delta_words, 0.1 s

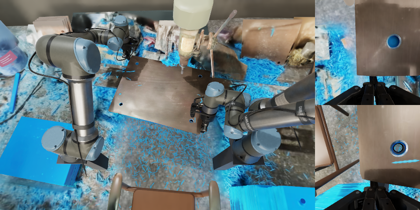R 235 987 329, -5 95 -32, 27 32 91, 1. L -227 984 869, -1 100 0, -27 0 -96, 1. Camera 1005, -2 89 45, 100 2 0

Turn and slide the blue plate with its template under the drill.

R left 11 up 1 near 2 cw 1 tipleft 1 close 1 L left 1 down 1 away 4 cw 1 close 1
